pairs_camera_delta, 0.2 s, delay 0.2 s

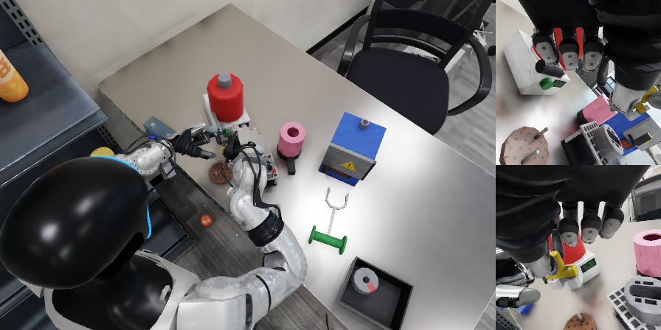R -46 -41 712, -68 13 72, -31 84 -44, 11, tips 15 -91 134, 14 -116 132, 15 -88 86, 26 -92 78, 38 -100 70. L -76 -38 742, 86 44 24, 31 -84 44, 28, tips 5 82 131, 5 127 130, 11 95 81, 26 99 78, 41 102 69. Camera 781, 0 -45 -89

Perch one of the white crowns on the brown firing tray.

R: position x=+0 y=+0 z=+0 rotation rx=+0.0 ry=+0.0 rz=+0.0 grip=-11 index index_x=+0 index_y=+0 index_z=+0 little little_x=+0 little_y=+0 little_z=+0 | L: position x=+15 y=+4 z=-3 rotation rx=+0.5 ry=-0.5 rz=+0.2 grip=-2
